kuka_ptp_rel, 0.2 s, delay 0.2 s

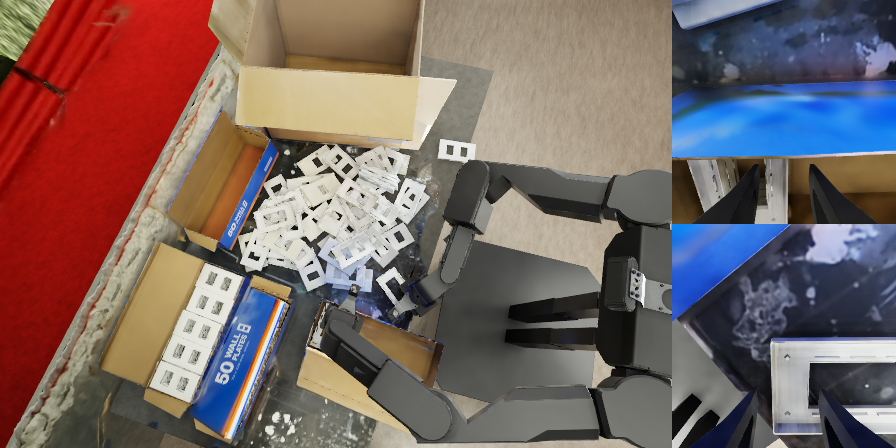R joints -54 10 93 -89 -60 -33 69, 380 59 21, 12 14 -98, 75 -66 0, 40. L joints 73 -18 -89 39 42 -70 -46, 553 173 67, -3 0 -100, -99 13 2, 34. Camera 554 203 1263, 7 -25 -97, -97 -25 -1

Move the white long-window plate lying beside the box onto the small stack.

R: PTP_REL {A1 -2.64, A2 1.48, A3 -0.99, A4 -3.89, A5 -0.82, A6 -0.98, A7 3.15}
R: GRIP(41.2)
L: PTP_REL {A1 0.06, A2 -2.10, A3 -0.37, A4 5.95, A5 8.94, A6 7.50, A7 -8.41}
L: GRIP(35.4)
